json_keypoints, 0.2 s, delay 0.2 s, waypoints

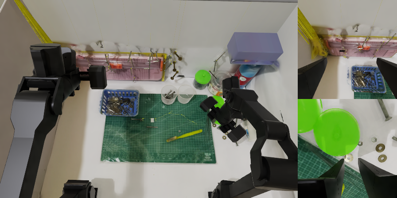R 282 -254 22, -1 0 -100, -79 -61 1, 22. L 352 233 291, 77 2 -64, 2 -100 0, 86. Camera 24 14 790, 43 1 -90, 3 -100 0
{"right": {"points": [283.8, -254.1, 142.3, 298.8, -241.4, 22.0, 265.5, -267.3, 22.5]}, "left": {"points": [260.4, 231.0, 367.7, 353.7, 180.2, 290.7, 351.1, 286.1, 290.6]}}

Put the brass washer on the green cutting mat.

{"right": {"points": [280.9, -256.6, 137.2, 296.1, -243.9, 17.0, 263.1, -269.8, 17.4]}, "left": {"points": [260.4, 230.9, 367.9, 353.7, 180.0, 290.9, 351.2, 285.9, 290.8]}}
